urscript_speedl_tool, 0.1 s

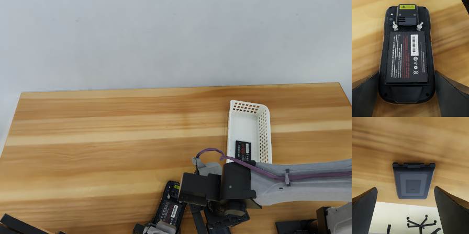R 134 685 99, -2 100 1, 96 2 28, 78. L 3 707 99, 32 30 90, 94 -1 -33, 72. Camera 725, 4 85 53, 100 -4 0

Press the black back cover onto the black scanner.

speedl(in_tool([-0.007, 0.001, 0.027, 0.00, 0.00, 0.00]), a=5) # right
rq_move(23) # right
speedl(in_tool([0.000, 0.000, 0.000, 0.00, 0.00, 0.00]), a=5) # left
rq_move(167) # left
